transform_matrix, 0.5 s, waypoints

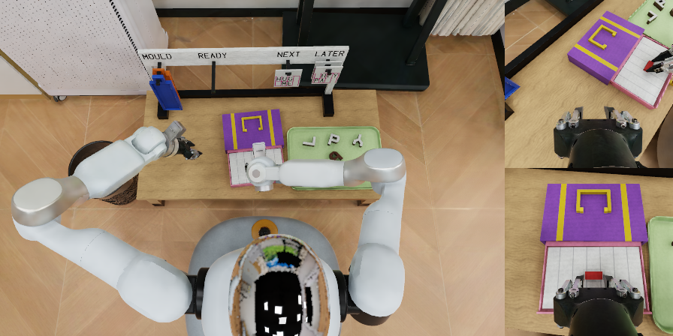R 449 25 262, 36 4 -93, 11 -99 0, 38. L 492 248 329, 27 -33 -90, -75 -66 2, 44. Camera 32 32 1584, 29 1 -96, 0 -100 -1
right matrix: 0.926 0.110 0.361 0.449 0.101 -0.994 0.044 0.025 0.364 -0.004 -0.931 0.262; gripper: 0.038
left matrix: 0.605 -0.748 0.271 0.492 -0.672 -0.663 -0.329 0.248 0.426 0.017 -0.904 0.329; gripper: 0.044

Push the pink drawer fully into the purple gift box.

right matrix: 0.926 0.111 0.361 0.442 0.102 -0.994 0.044 0.024 0.363 -0.004 -0.932 0.281; gripper: 0.050
left matrix: 0.814 -0.526 0.246 0.543 -0.433 -0.832 -0.345 0.174 0.386 0.174 -0.906 0.302; gripper: 0.015
